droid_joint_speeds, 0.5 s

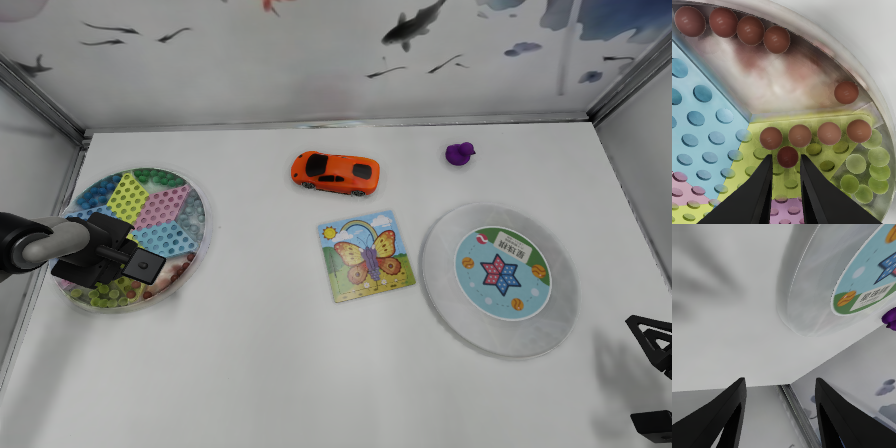R joints -38 91 -72 -95 -61 0 10, 377 -460 86, 69 7 -72, 39 80 46, 44. L joints -41 47 -43 -72 -30 -12 -71, 496 337 36, 0 0 -100, -94 33 0, 17. Camera 350 -4 551, 39 -2 -92, -1 -100 1

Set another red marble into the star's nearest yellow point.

[0.00, 0.00, 0.00, 0.00, 0.00, 0.00, 0.00, 0.50, -0.04, 0.22, -0.22, -0.37, -0.22, -0.10, 0.21, 0.81]
